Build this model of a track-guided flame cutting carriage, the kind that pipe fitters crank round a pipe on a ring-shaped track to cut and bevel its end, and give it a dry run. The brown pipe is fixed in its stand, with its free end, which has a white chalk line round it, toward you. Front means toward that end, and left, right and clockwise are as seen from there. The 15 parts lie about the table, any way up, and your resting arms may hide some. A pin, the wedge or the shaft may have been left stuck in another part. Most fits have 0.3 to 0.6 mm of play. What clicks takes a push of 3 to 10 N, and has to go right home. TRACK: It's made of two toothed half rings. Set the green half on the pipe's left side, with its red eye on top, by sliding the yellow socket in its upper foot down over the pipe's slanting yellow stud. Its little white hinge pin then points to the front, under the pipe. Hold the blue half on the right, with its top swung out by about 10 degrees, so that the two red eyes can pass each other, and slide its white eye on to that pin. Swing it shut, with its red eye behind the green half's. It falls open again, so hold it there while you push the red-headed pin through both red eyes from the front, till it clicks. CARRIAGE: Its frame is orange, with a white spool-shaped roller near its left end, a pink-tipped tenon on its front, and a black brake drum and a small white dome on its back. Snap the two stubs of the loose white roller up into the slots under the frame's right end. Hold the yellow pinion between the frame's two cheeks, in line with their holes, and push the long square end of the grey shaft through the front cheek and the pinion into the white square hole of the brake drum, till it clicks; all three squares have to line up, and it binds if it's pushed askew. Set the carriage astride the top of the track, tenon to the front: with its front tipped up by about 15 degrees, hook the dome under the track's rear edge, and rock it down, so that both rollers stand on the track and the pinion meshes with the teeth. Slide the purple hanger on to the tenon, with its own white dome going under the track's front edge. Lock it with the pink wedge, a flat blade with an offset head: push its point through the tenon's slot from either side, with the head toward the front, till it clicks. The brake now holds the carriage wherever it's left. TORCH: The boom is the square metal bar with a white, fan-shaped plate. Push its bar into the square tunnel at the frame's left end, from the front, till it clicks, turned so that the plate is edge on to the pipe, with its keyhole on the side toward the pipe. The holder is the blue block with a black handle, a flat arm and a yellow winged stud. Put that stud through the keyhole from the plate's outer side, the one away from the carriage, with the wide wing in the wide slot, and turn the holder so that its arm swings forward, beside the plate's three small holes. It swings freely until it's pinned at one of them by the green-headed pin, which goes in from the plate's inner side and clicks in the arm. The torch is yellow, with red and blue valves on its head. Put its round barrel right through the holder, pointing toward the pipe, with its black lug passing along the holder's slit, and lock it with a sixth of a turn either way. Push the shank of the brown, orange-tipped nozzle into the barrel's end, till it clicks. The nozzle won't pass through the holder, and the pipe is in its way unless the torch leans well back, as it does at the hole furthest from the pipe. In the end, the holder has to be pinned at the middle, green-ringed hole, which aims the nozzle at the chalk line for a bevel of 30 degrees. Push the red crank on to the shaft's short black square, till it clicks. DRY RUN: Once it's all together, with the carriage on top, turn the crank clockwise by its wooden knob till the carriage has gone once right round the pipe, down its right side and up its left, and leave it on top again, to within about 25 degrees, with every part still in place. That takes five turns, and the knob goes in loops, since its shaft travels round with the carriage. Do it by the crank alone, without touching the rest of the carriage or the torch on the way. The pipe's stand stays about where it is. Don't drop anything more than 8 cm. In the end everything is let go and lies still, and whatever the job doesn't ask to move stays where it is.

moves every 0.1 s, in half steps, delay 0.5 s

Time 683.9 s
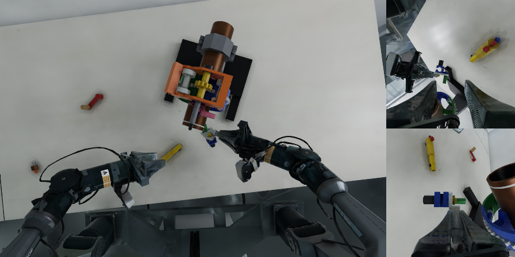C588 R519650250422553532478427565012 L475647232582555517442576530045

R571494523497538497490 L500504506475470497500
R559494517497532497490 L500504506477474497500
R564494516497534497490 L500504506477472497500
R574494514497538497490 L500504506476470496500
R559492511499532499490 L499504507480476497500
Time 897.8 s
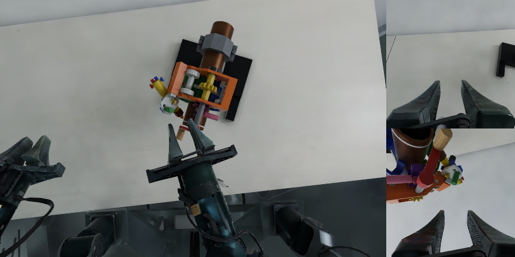C588 R491598254467537587407472476036 L417606247493566575600502508034

R521500504506494486515
R544502507513490470515
R561500510517486460507
R566494510520486460500
R568492509520484460500
R568492509520484460500
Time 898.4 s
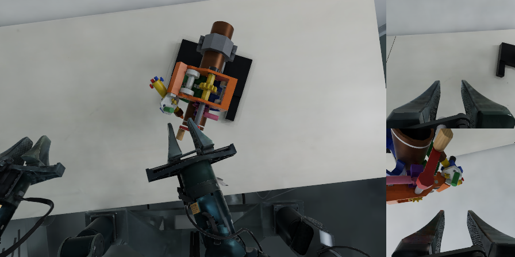C588 R491599255467537586407474475039 L417606247493566575600502508034

R544490504513488473500
R537492503513490476500
R537492503511490477500
R540494503511490477500
R528492503510492484500
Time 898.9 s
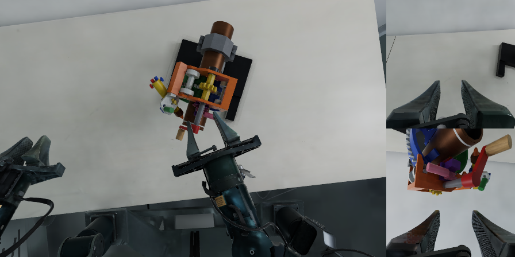C588 R503601257468537587406503465050 L417606247493566575600502508034

R523492500507494487500
R521492501507494490500
R523492500507494487500
R523494500507496490500
R520492500507496490500
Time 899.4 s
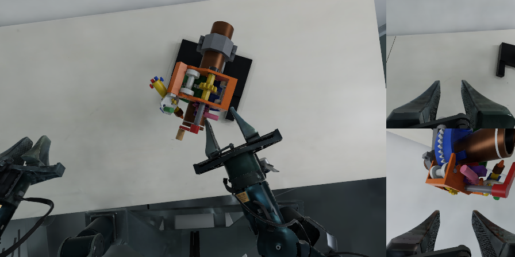C588 R512601258468536588412523459050 L417606247493566575600502508034

R520492500507496490500
R517492500507496490500
R513492499504496493500
R507492499
R506492497
